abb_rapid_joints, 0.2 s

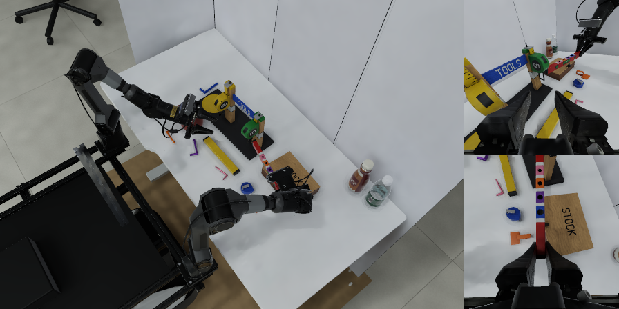R joints -18 96 -65 35 67 -114, 328 -304 104, 21 49 -85, 97 -22 11, 15. L joints -45 79 -30 0 -28 10, 278 34 147, 67 -67 -31, -73 -66 -15, 43. Camera -151 -672 1291, 31 42 -85, 81 -59 0
T_ROB_R: MoveAbsJ [-17.6,95.8,-64.9,35.1,66.8,-114.0], vmax, fine, tool0;
T_ROB_R: g_MoveTo 15.0;
T_ROB_L: MoveAbsJ [-44.9,79.4,-30.2,0.5,-27.6,10.0], vmax, fine, tool0;
T_ROB_L: g_MoveTo 43.2;

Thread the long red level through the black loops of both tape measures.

T_ROB_R: MoveAbsJ [-17.1,96.3,-65.1,34.9,67.1,-113.7], vmax, fine, tool0;
T_ROB_R: g_MoveTo 0.0;
T_ROB_L: MoveAbsJ [-45.6,78.7,-30.8,-2.2,-24.7,3.9], vmax, fine, tool0;
T_ROB_L: g_MoveTo 43.9;
